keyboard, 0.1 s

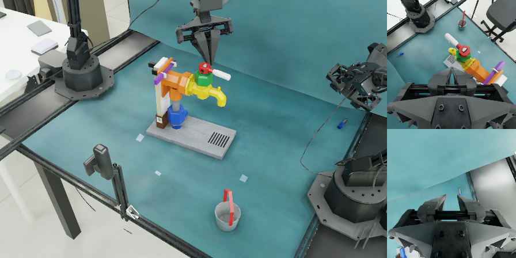R 456 666 854, 27 75 60, 66 31 -69, 32. L 43 553 864, 20 78 -60, -96 2 -29, 0. Camera 796, 0 69 73, 100 0 0

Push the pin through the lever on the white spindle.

R> a2 f5 s2 k1 q1 L> s1
